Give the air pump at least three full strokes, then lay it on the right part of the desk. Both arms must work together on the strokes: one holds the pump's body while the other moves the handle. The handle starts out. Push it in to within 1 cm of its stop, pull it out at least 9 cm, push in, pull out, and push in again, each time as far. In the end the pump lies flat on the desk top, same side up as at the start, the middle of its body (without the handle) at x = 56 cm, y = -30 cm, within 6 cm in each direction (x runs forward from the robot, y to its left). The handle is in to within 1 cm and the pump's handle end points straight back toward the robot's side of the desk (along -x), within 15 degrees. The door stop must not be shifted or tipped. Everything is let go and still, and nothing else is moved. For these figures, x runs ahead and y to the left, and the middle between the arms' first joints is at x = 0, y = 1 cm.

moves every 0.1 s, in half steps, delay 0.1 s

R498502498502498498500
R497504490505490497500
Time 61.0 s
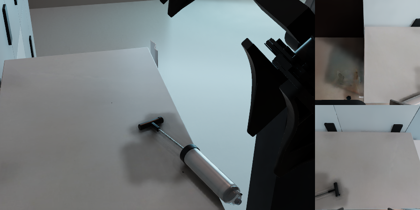C531 R504581481428568486480499598074 L531581359429569484477498597075

R495510477509478493500
R493520463516462486500
R493538445523446479500
R498556429530430470500
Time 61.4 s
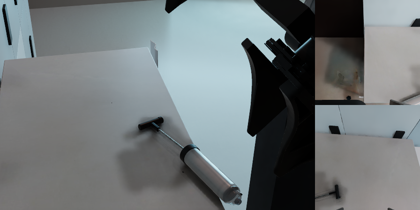C531 R502578479428567483472495596074 L531581359429569484477498597075

R509570420535418464500
R516574413537408463500
R521578408535402464500
R527582403533396466500
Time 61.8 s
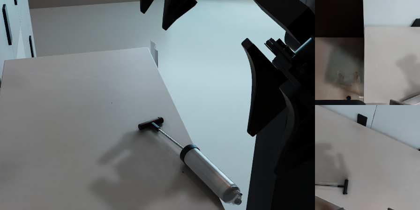C531 R498583465443576469438486578074 L531581359429569484477498597075

R534586400531390466500
R542590397527388467500
R550592398522388469500
R558592401518390470500
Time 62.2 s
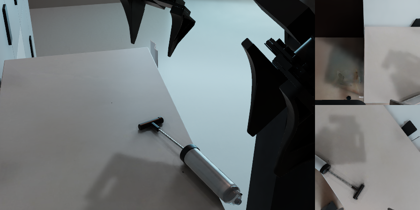C531 R498592445474586456405486529074 L531581359429569484477498597075

R561588405514396472500
R564584412508404473500
R567580420506412473500
R567576434503422474500
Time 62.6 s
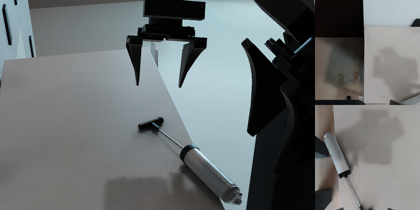C531 R502601431498588453401491486074 L531581359429569484477498597075

R564568448501434476500
R559560464503448476500
R547548480503464478500
R537538493504478482500
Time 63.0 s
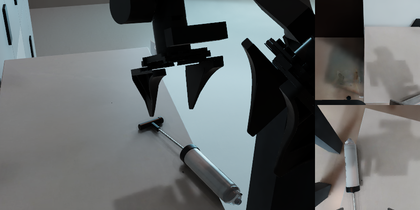C531 R507607421516587454410494457074 L531581359429569484477498597075

R532532504506486483500
R527532508508492483500
R527532508508492483500
R525534507508494483500
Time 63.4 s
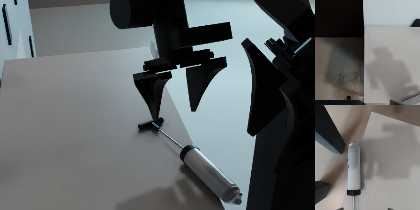C531 R508607420519587454412494452074 L531581359429569484477498597075

R527536508508494483500
R523532507508496485500
R517520506505498491500
R512508504
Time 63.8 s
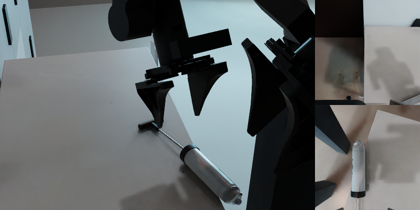C531 R510611420525587457413501451074 L531581359429569484477498597075

R506502501
hold
hold
hold
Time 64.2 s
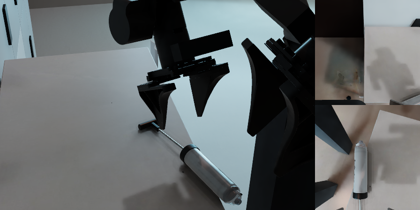C531 R511611420526587458413502450074 L531581359429569484477498597075

hold
R498496502
R496494499
R496494499
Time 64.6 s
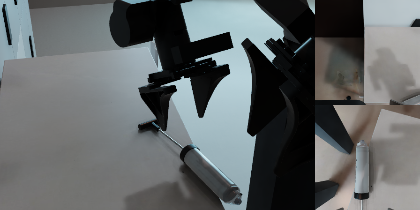C531 R511612421527587458413503450074 L531581359429569484477498597075

R496494499
R496494499
R514514484
R534532470
R542540461
R534536446495502507500
R512524441488504515500
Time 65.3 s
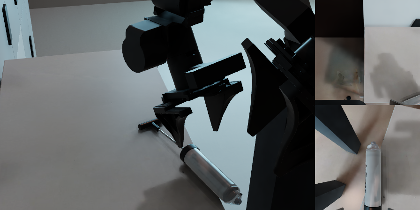C531 R520621419534587464415511448074 L531581359429569484477498597075

R500516443486506516500
R494512453488508515500
R487500460488508515500
R485500464490508515500
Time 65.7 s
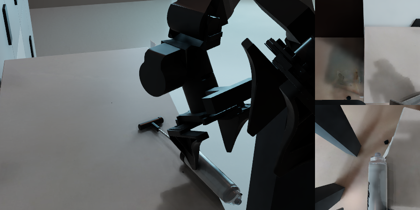C531 R525627413533587463416509447074 L531581359429569484477498597075

R484502470492508513500
R485502474492506511500
R485502476495506509500
R487504480495506509500
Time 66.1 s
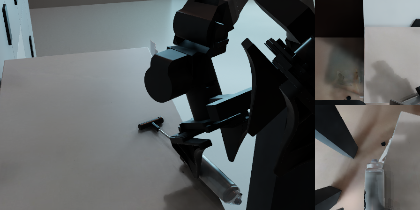C531 R525629410531587460415507448074 L531581359429569484477498597075

R489508480497506508500
R491514481497504508500
R490512483497504508500
R490512486499504506500
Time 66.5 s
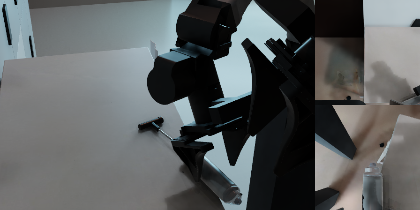C531 R526630408530586459415505448074 L531581359429569484477498597075

R489510492499506506500
R487508492499506506500
R487508494499506506500
R487504494499504506500
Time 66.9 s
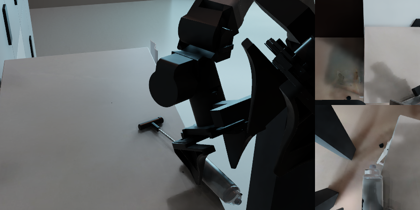C531 R526631407530586459415504448074 L531581359429569484477498597075

R487504494499504506500
R489504494501504504500
R490504497
R494504499
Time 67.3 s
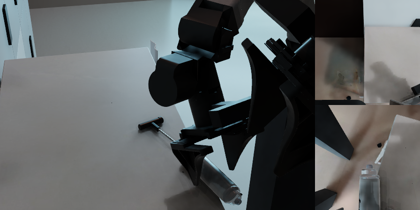C531 R525631407527586458414503449074 L531581359429569484477498597075

R496502497
R496502497
R498502498
hold
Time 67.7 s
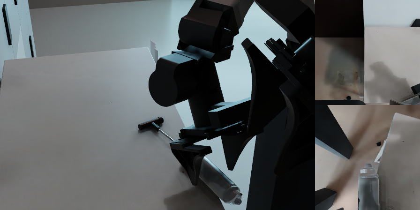C531 R524631407527587458413503450074 L531581359429569484477498597075

hold
hold
hold
hold
hold
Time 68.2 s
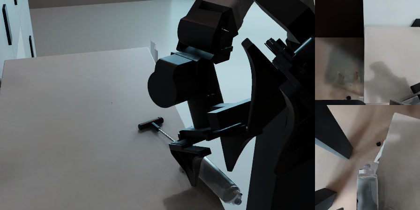C531 R524631407526587458413502450074 L531581359429569484477498597075

hold
hold
R502500500500500500460
R502500500500500500460
R502500500500500500460
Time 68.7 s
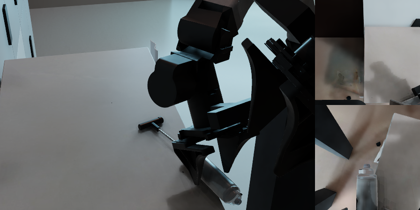C531 R524631406526587458413502450049 L531581359429569484477498597075

R502500500500500500462
R502500502500500500469
R502500502500500500470
R502500502500500500470
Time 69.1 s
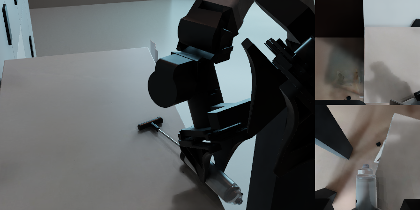C531 R524631406526587458413502450031 L531581359429569484477498597075

R502480502
R502460502
R491458509500514500490
R482456516500530500490
R474460529500544500490
R465456534498554502490
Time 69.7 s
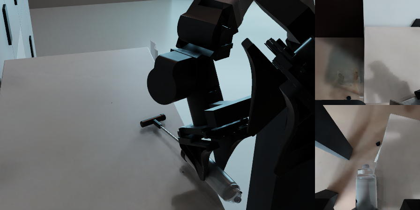C531 R524630407526587458411505455031 L531581359429569484477498597075

R452450538495560505490
R443446535495562509490
R440446528492562511490
R444450529492562511490
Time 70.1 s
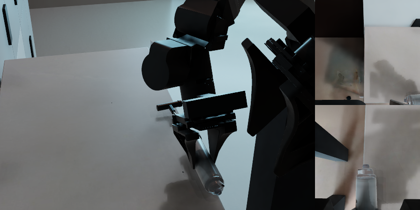C531 R519628413513588455402506483031 L531581359429569484477498597075

R445456531493562509490
R445458533495564509490
R443460533495564509490
R443460535494564511490
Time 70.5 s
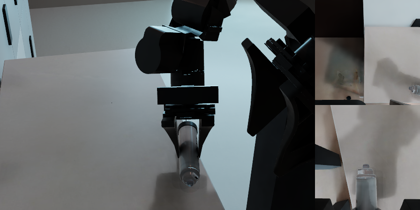C531 R514627417501589454400506508031 L531581359429569484477498597075

R445462535492564511490
R447460537492564511490
R445460537492564511490 L502508516500506502500
R445460537492564511490 L504518533499512506500
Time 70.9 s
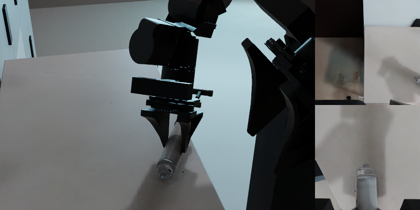C531 R508627421488590457407504536031 L531581359429569484477498597075

R445462537492564511490 L509532556499518508500
R446462539494564511490 L512544574499522510500
R459462531495548509490 L504534557499516508500
R459462531495548509490 L501532555499514510500
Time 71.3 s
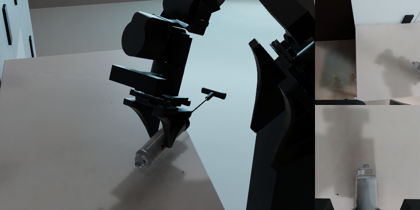C531 R502627426475590464421503561031 L534585368426567491486498599075

R457462533495550509490 L498532558498514512500
R462462527492540511490 L502530547499510508500
R456462528492544511490 L503534553501512508500
R452462530492548511490 L501536553501510510500
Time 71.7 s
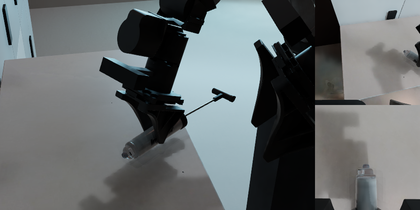C531 R498627430469590470434502575031 L534589377423564499497498600075

R458462525494540511490 L503532541499506510500
R454462526494544511490 L505536553501510508500
R450462528494550511490 L501534555500510512500
R457464522494540511490 L500528542501506510500
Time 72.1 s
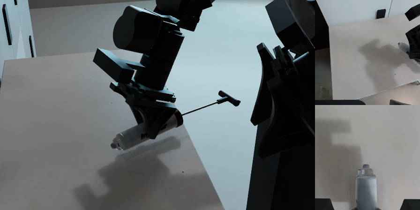C531 R495626433462590477449501586031 L535594386421561505505498600075

R456472530497544508490 L505534551501510508500
R457482537497550506490 L503534555500508512500
R463484531497542504490 L503530541501506510500
R467492538500544500490 L505536551501508508500
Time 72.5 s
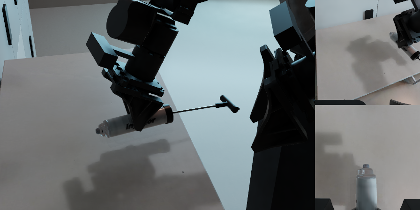C531 R488622435454587483467501595031 L537599395419558512514499599075

R470500542503548496490 L501534553503508510500
R479502537503540496490 L499528540503506510500
R478502543503544494490 L503538553503510508500
R477500547503550494490 L499544554503510508500
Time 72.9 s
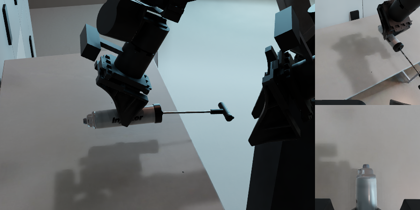C531 R483622438450586492486501599031 L538603404418554519522499598075

R480500540503540494490 L498542542501506506500
R480500544503544496490 L493550552501510504500
R482502546505546495490 L485546548501508506500
R484502540505540495490 L484542544501508506500
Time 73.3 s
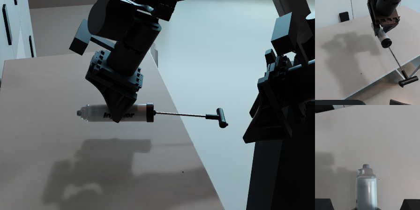C531 R479622442450586501505502600031 L538607412417551525528499596075

R484502540503538494490 L483542538501508506500
R490502541503536494490 L478534529503506506500
R491500539503534494490 L476532527503508506500
R491500537505530495490 L482534526501510504500
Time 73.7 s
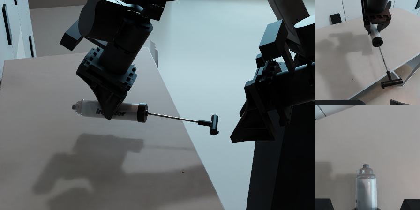C531 R476622445451586509522502598031 L534612418417548529532498595075

R495500534505526495490 L489530523499510504500
R496500532503524494490 L491530521499512504500
R498502532503524494490 L494528517498514502500
R496502532503526494490 L496530518498514502500
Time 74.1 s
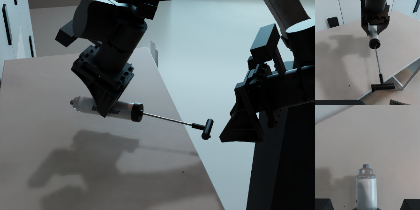C531 R474622446452586515532502595031 L531613421416544531534498594075

R493502533503526494490 L496532514498514500500
R494500531503526494490 L496532514498514500500
R498500530503520494490 L501530510498512500500
R504500527505514495490 L503526505496510497500
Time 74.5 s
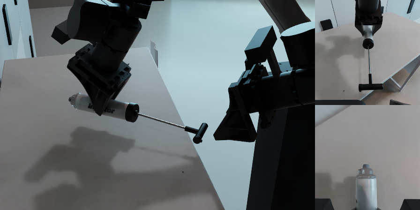C531 R472622448454587519541502591031 L529615424417542536539498592075

R507502523505510495490 L506524499496506497500
R507502521505508495490 L506526497497506495500
R506500519503506496490 L507526495497504495500
R504500517503504496490 L509528495495504495500
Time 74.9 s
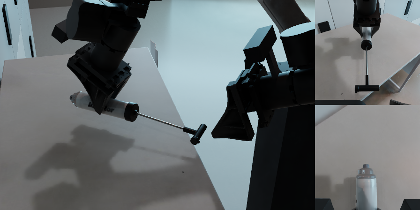C531 R472622449455587521544501590031 L528614425417541538540498591075

R502500514 L509528495495504495500
R500500512 L508520497497502495500
R499498506 L504508499
R500500502
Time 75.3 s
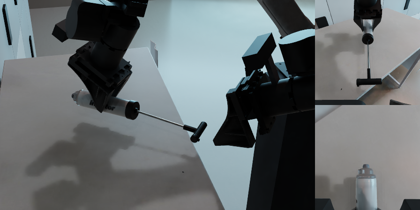C531 R473622451457587523546499589031 L530618424419544538542499591075

hold
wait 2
L480506511
L465510521
L454514528
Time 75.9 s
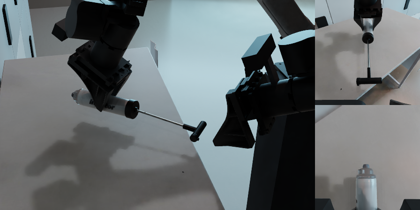C531 R472622451457587523546499589031 L529620424419545538542499591075

L450498529
L454478528505498509500
L458474525507498511500
L463480521505496509500
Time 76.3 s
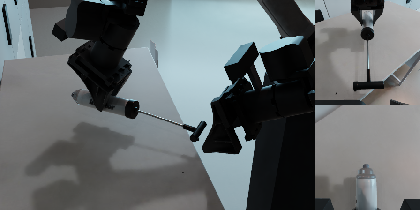C531 R472622451457587523546499589031 L525624427420547537542499591075

L465488519503496506500
L467490518503496505500
L467488518503496505500
L470486516503496506500
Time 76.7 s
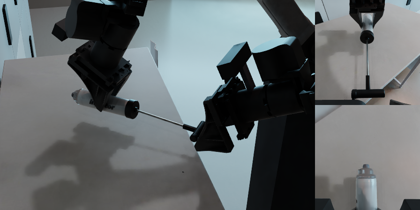C531 R472622451457587523546499589031 L522625429420546537542499591075

L470486516503496506500
L476486513503496505500
L478484511503496505500
L481482509503496505500
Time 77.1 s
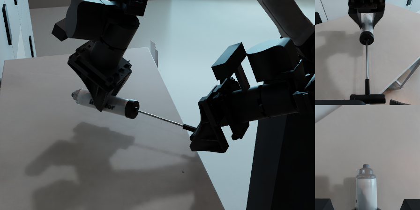C531 R472622451457587523546499589031 L520625430420546537542499591075

L483482508503496505500
L483484508503496505500
L483484508503496505500
L485486506
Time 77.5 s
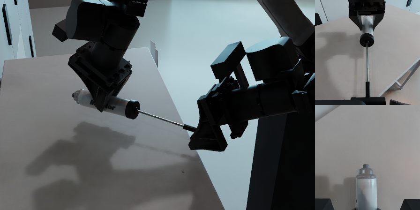C531 R473622452457587523546499589031 L519625430419545538542499591075

L492492503
hold
hold
hold
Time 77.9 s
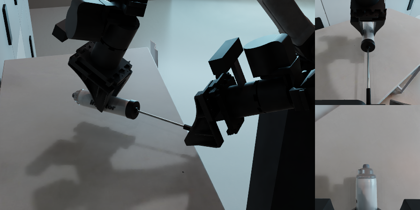C531 R473622452457587523546499589031 L517623430418544537540499591075

hold
hold
hold
L502500500500502500460
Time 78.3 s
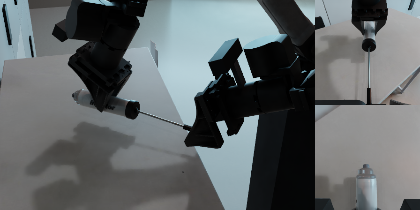C531 R473622452457587523546499589031 L517623430418544536540499592075

L502500500500502500460
L502500500498502500460
L502500502500502500460
L502500502500502500460
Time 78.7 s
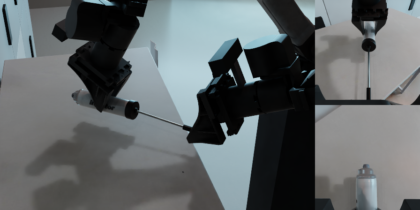C531 R472622451457587523546499589031 L517623430418544536540499592052

L502500500500502500460
L474498515
L446496525
L446496527
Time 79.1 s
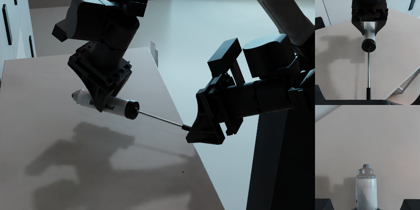C531 R472622452457587523546499589031 L516623431417543536539499592052

L442494528
L440494528
L429494533
L429496533
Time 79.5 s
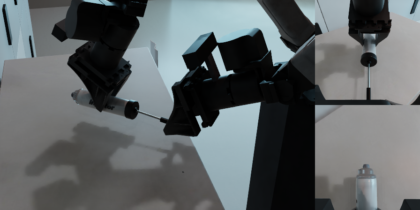C531 R472622452456587524546499589031 L505622436417542536539499592052

L431498531
L448500523
L466502516
L515506494
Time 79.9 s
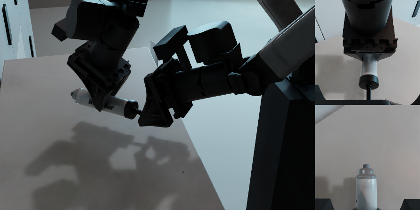C531 R472622452456586524546499589031 L494621441417542536540499592052

R506500497 L548508476
R507500495 L559510470
R506500497 L580510460497500494490
R502498498 L584508461
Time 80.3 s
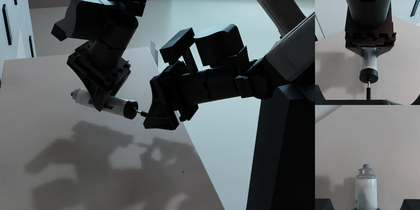C531 R472622452457587523547500588031 L498622439417542537540499592052

L595508456
R499498504 L569506465
R499496506 L571506469
R497496508 L575506468
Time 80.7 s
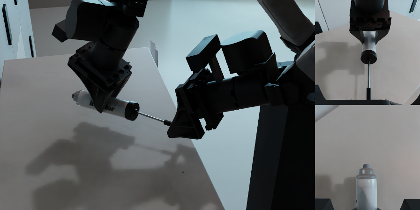C531 R473622451457588522547500588031 L509623433418543537540499592052

R497496508 L566504473
R497496508 L551502479
R497496506 L534502486
R497496506 L502498500
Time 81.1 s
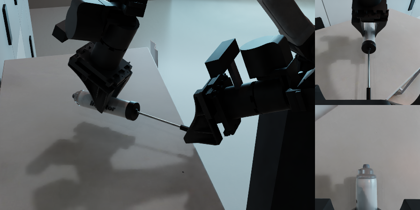C531 R473622451458588522547500588031 L516623430418543537540499592052

R497496504 L470496516
R497496504 L457494522
R498496502 L437494530
L433494529
